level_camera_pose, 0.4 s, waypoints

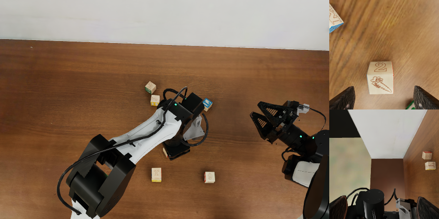R 275 710 335, -74 -1 68, -3 100 -1, 67. L 29 846 269, -1 100 -1, 44 -1 -90, 60. Camera 906, 1 90 43, 100 -1 0
R569678334426499568497600499067 L507712317499600499544499410060

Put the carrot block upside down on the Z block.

R569678334426499568497600499068 L506712317499600499546500411060
